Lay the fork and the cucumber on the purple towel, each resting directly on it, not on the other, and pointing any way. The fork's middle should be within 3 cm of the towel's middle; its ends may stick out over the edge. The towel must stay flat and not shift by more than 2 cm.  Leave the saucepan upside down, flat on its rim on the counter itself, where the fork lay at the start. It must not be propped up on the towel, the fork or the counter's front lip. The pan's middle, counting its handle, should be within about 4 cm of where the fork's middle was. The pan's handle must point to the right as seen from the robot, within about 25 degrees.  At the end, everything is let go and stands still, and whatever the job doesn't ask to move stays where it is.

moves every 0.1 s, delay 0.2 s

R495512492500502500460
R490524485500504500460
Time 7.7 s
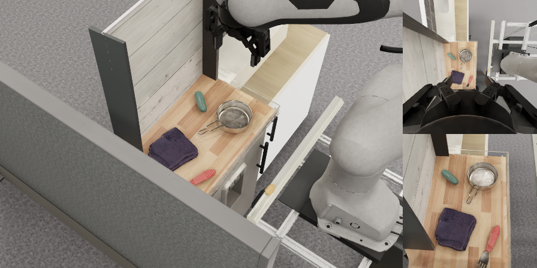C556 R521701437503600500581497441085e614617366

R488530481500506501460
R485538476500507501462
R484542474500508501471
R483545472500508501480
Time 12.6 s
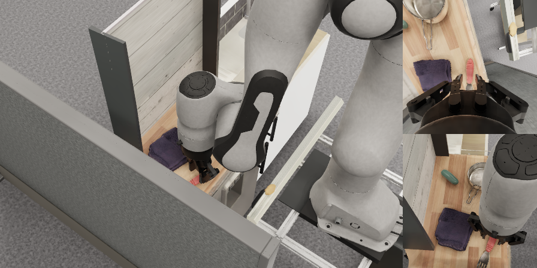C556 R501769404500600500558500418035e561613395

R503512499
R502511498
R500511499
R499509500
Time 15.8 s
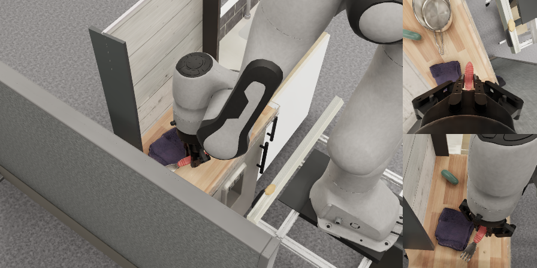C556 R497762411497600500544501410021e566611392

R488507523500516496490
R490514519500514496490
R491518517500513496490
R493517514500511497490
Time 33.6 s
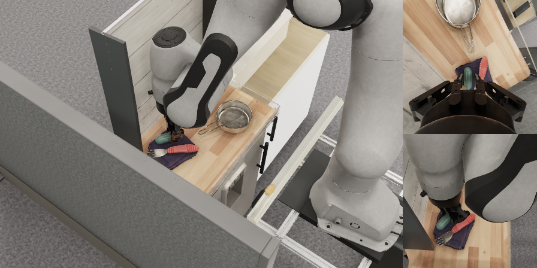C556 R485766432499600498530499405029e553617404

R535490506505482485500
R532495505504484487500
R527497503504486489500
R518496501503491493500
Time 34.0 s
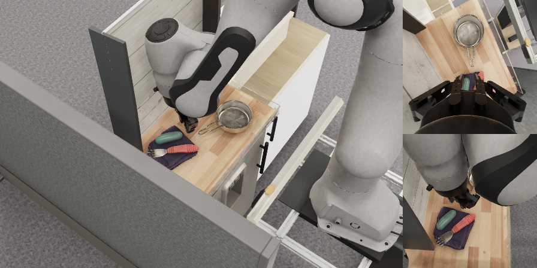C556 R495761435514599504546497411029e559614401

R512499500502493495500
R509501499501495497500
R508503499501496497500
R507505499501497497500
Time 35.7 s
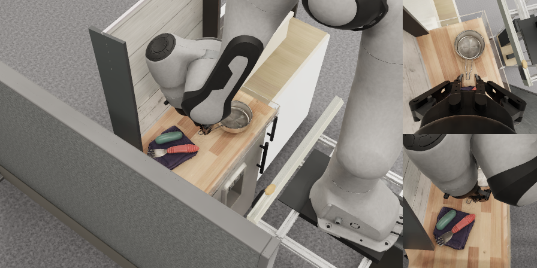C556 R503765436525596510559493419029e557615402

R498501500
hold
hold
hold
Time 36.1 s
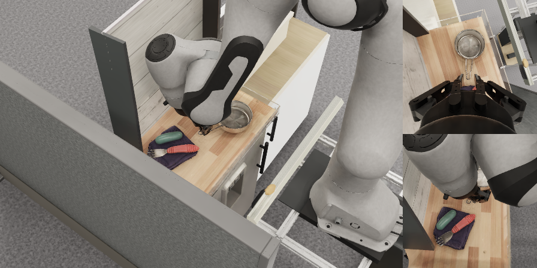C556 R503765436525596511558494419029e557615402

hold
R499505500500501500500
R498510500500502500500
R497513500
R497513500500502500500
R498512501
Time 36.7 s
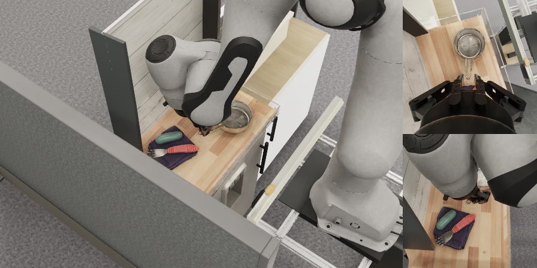C556 R503766436525596511557495418029e556615402

R498511501
R498510501
R498510501
R499507500
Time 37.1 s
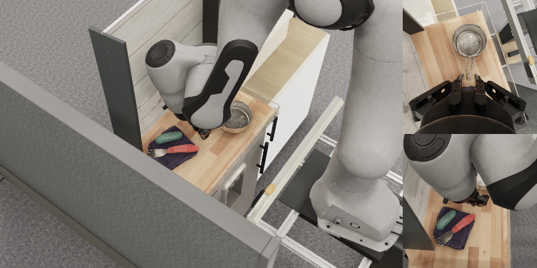C556 R502770436525596510556495417029e553617404

R499505500
R499502500
hold
hold
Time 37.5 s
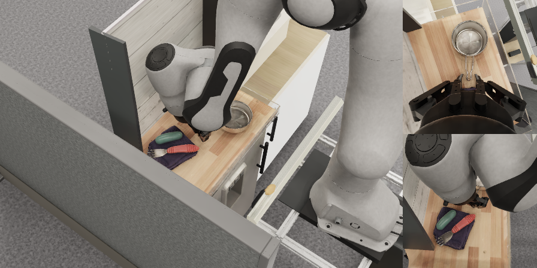C556 R502772436525596510556494417029e551618405

hold
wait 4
R500500500500501499470
R500500500500501499470
R500500500500501499474
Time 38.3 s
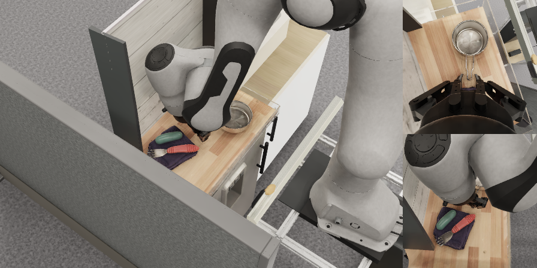C556 R502772436525596510556495417028e551618405

R501500500500500499483
R501500500500500499486
R502500500500500499486
R502500500500500499486
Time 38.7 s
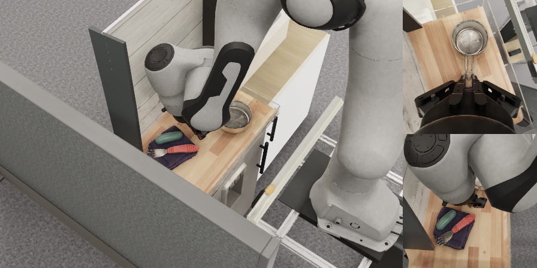C556 R502772436525596510555495417014e551618405

hold
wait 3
R500481500498500503490
R499463499496500506490
R499449495492498512490
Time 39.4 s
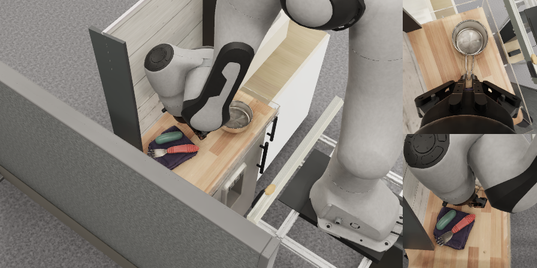C556 R502772436525596510555494417014e552618405

R501440491488495518490
R505440487486493521490
R508444484485492523490
R509449483485492524490
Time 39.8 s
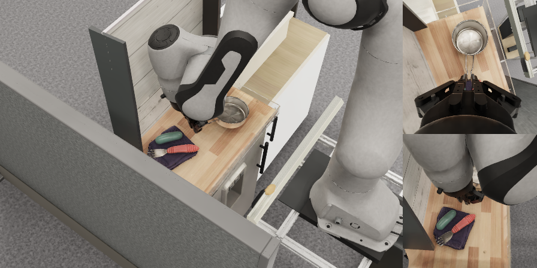C556 R499762435516599502556493418014e560614401

R509453483485492525490
R508454484485492525490
R507455483485492524490
R505456481484492524490
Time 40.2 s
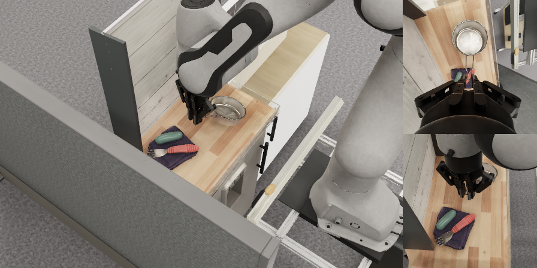C556 R499749432495599486562492422014e575609393

R503457480484492525490
R502463479484493525490
R502468478483493525490
R501475476483494525490
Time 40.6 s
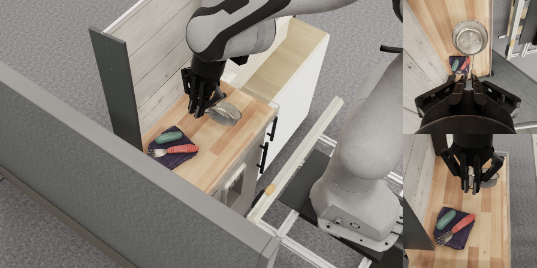C556 R499738428476592468568492427014e588609390

R500481476483494524490
R499487475483495524490
R499490475482495524490
R498493476482496523490
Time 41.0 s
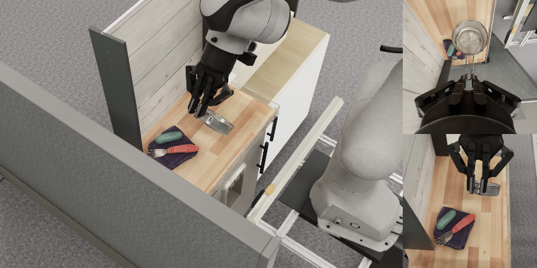C556 R499731422461577450573494432014e594609391

R498496478482496523490
R497499479482496522490
R496500480482496521490
R495503483482497521490
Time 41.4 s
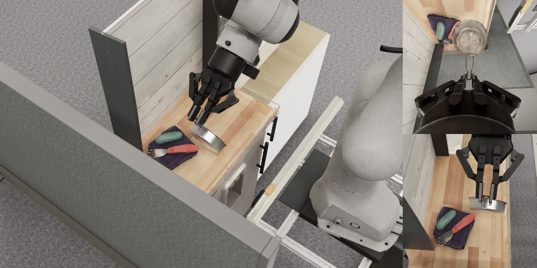C556 R499728414450556434578495437014e592609395

R493506486482498520490
R492513491481499520490
R492520494481500520490
R493527498482502519490
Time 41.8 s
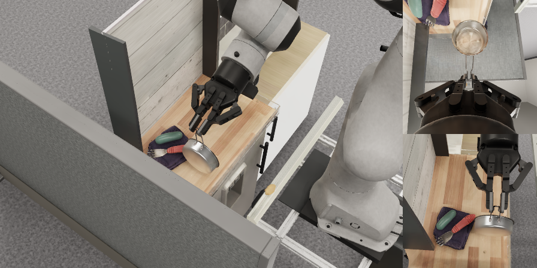C556 R500726406445530422581496441014e579610402

R493533501483503518490
R497536509488503514490
R500537515492503510490
R507532525497504507490
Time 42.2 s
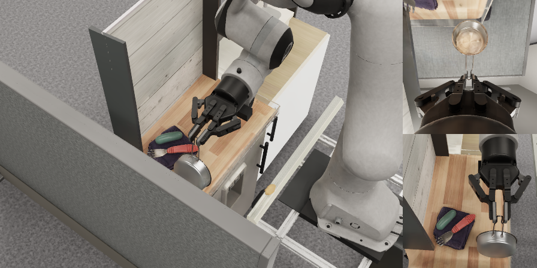C556 R499731403444505418582497443014e556618411

R511524533499504507490
R516520537500504506490
R520521538502503506490
R522527537505502504490
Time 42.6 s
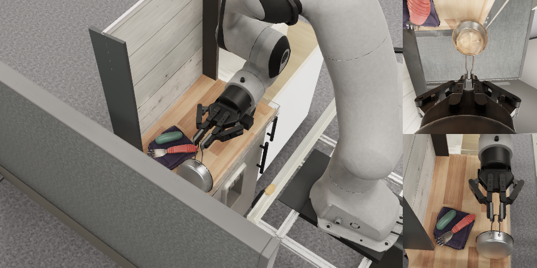C556 R502739408443498418582495443014e542630420

R523532535506502502490
R521537531511501498490
R519540527515501495490
R515543521520500493490
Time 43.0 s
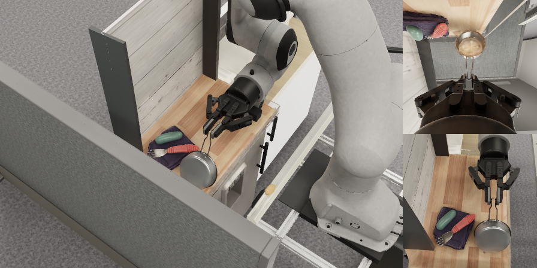C556 R508744418441498419581495442014e541635428

R512543516523499491490
R507543508524499490490
R503541502524499490490
R498536496523499490490
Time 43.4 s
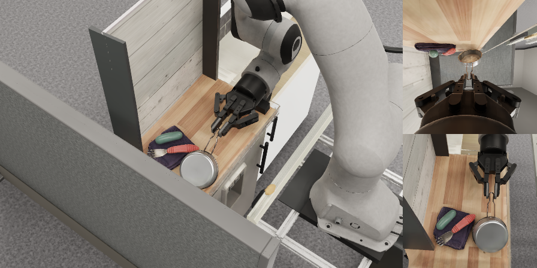C556 R513754425442515420580495441013e540637429

R495530493521501491490
R495523494518503493490
R496518495515504494490
R497514498513504495490
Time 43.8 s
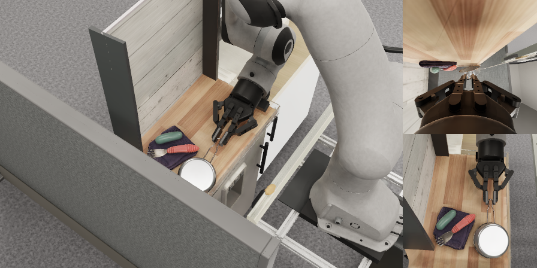C556 R513765424449536422583497444013e538634423

R498513499512505496490
R498510500511505497490
R499510501510505497490
R499510501510504497490
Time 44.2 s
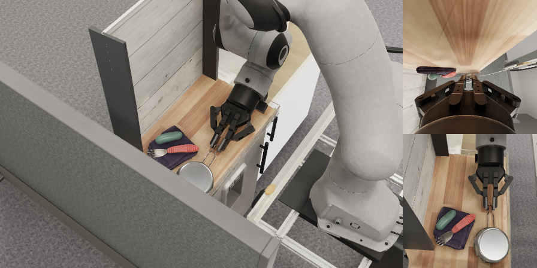C556 R512769423451546425583497444013e537632419

R499511501510504496490
R498510500510504497490
R498508500508504498490
R499505500506504499490
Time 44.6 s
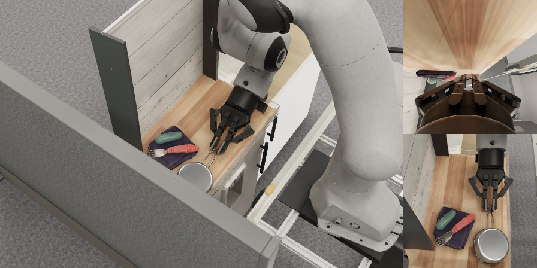C556 R512772423453551428583498444013e537631417

R500503501505504500490
R500502502505504500490
R500502502505504500490
R500502502505504500490
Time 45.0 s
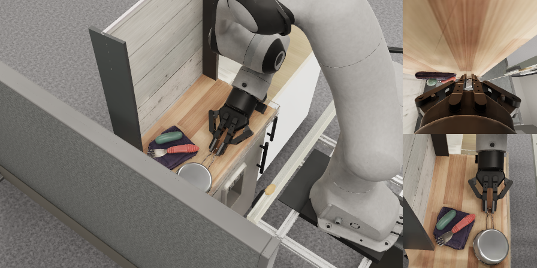C556 R512773422453554429583498444013e537630416

R500501501504503500490
R499501500503501501490
hold
hold
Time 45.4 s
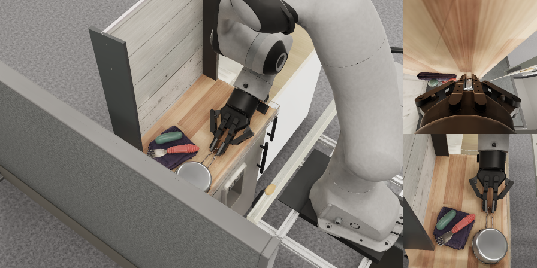C556 R512773423452556433581498441013e539629415

hold
hold
hold
hold
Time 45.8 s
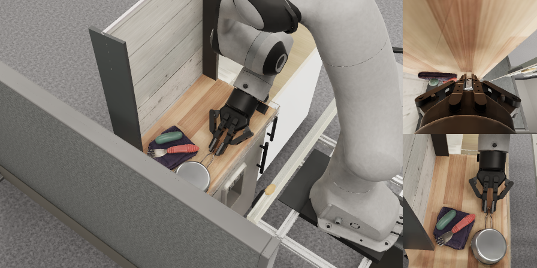C556 R511773423451557434581500441013e539628415

R501501500500500500514
R501501500500500500511
R501501500500500500511
R501501500499500500509
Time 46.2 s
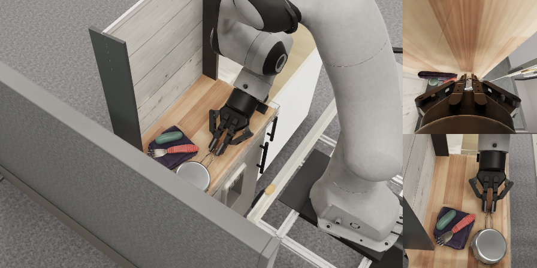C556 R511773423451557434581501441014e539628415

hold
hold
hold
hold
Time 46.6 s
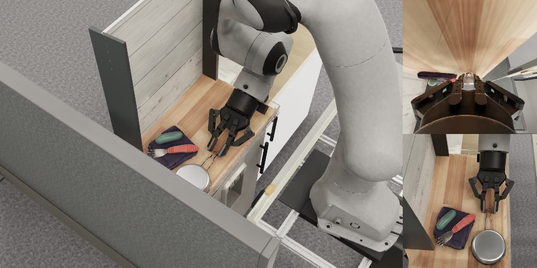C556 R512773423452557434581501441024e539628415

hold
R499498501
R499498501
R499498500
R499487501499500500521
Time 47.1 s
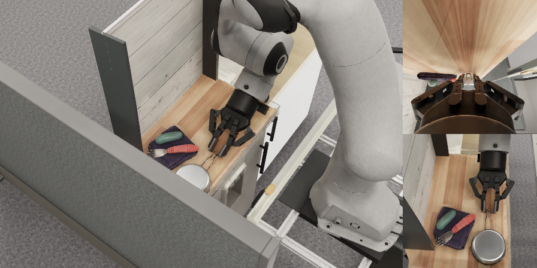C556 R512774423451557434581500441023e539629415

R500475502500500500521
R507462510500500500518
R514451517500500499510
R516451518
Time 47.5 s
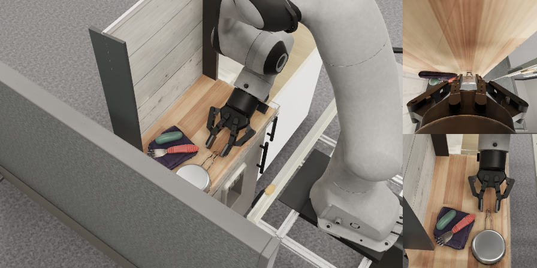C556 R512772424451556433581501441039e541627415

R516454516
R511467506
R508479498
R505488493
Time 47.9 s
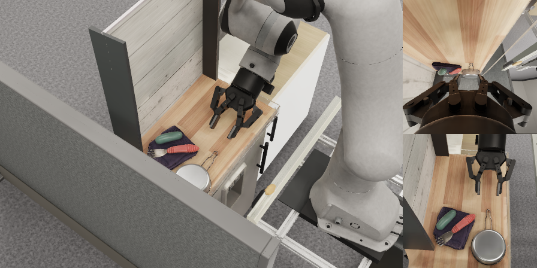C556 R515761431451557434581502442045e550621413

R505493491498500498500
R505494492498500498500
R505494493498500498500
R503494495
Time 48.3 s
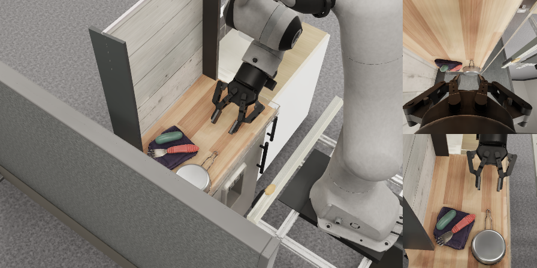C556 R516758431450557434581502441045e554619413

R502495498
R501496499
hold
hold
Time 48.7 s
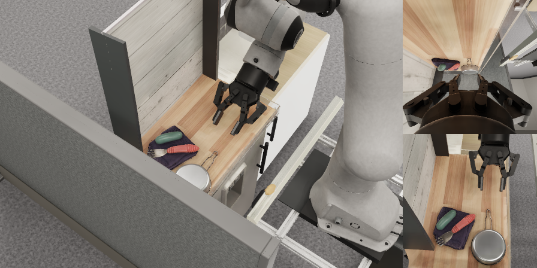C556 R517757430451556433581500441045e556618412

R500502500
R500503501
R500503501
R500503502
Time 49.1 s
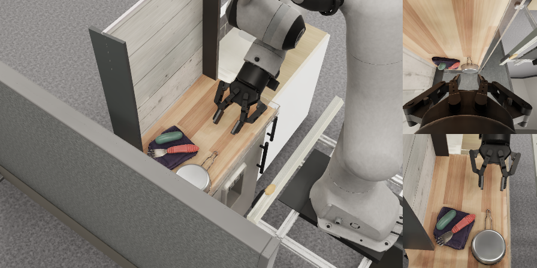C556 R517756430450556433580500440045e557617412

R500503502
R500503502
R500503502
R500502501
R500502501
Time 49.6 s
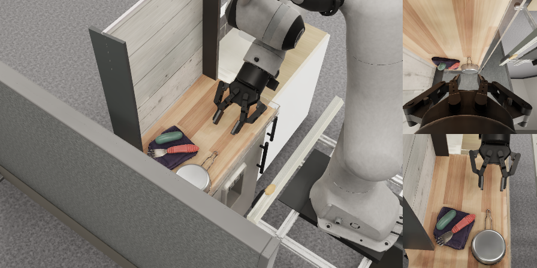C556 R517756430451556433581500441045e557617412

R500502501
hold
hold
hold
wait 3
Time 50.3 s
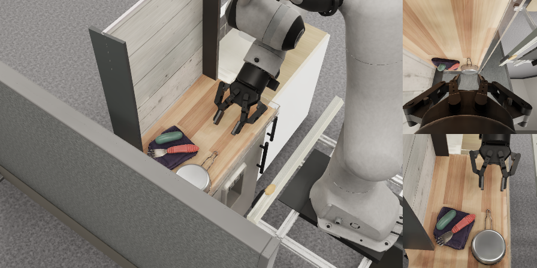C556 R517757430451556434580500441045e557618412

hold
hold
hold
hold
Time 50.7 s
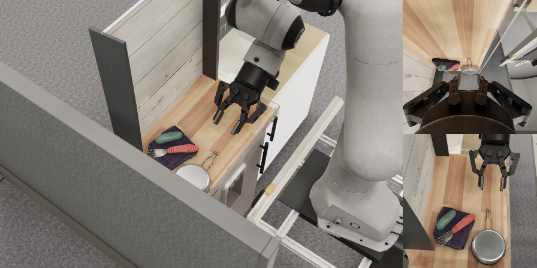C556 R517757430451557434581500441045e557618412

hold
hold
hold
hold
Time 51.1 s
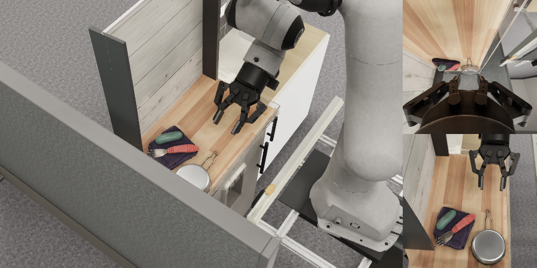C556 R517757430451557434581500441045e557618412

hold
hold
hold
hold
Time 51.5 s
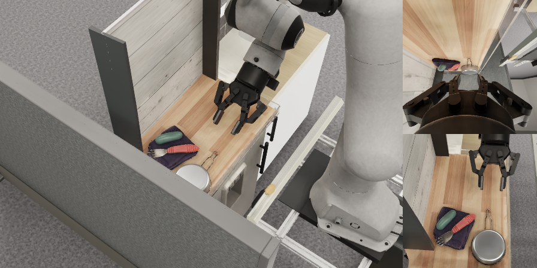C556 R517757430451557434581500441045e557618412

done
